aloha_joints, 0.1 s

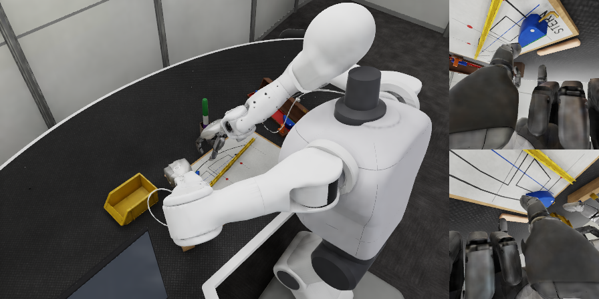R joints 94 -8 -32 74 -56 -11 -36, 499 78 71, -2 24 -97, -100 8 4, 43, tips -56 -70 198, -52 -122 198, -28 -79 95, -8 -80 88, 11 -87 81. L joints 90 -60 -37 96 -93 -34 -21, 471 206 80, 27 -35 -90, 96 8 26, 44, tips -52 73 192, -52 128 193, -26 85 90, -5 87 85, 13 92 75. Camera -201 729 1111, 47 -50 -73, -73 -68 0
[1.579, -1.048, -0.646, 1.675, -1.625, -0.602, -0.359, 0.46, -0.052, 0.073, 0.192, -0.052, 0.128, 0.193, -0.026, 0.085, 0.090, -0.005, 0.087, 0.085, 0.013, 0.092, 0.075, 1.642, -0.139, -0.565, 1.283, -0.980, -0.188, -0.620, 0.45, -0.056, -0.070, 0.198, -0.052, -0.122, 0.198, -0.028, -0.079, 0.095, -0.008, -0.080, 0.088, 0.011, -0.087, 0.081]

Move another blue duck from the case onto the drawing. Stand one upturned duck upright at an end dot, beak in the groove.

[1.565, -1.012, -0.644, 1.668, -1.629, -0.612, -0.391, 0.49, -0.052, 0.073, 0.192, -0.051, 0.127, 0.193, -0.026, 0.085, 0.090, -0.005, 0.087, 0.085, 0.013, 0.092, 0.075, 1.692, -0.244, -0.615, 1.362, -0.863, -0.279, -0.692, 0.48, -0.056, -0.070, 0.198, -0.052, -0.122, 0.198, -0.028, -0.079, 0.095, -0.008, -0.080, 0.088, 0.011, -0.087, 0.081]
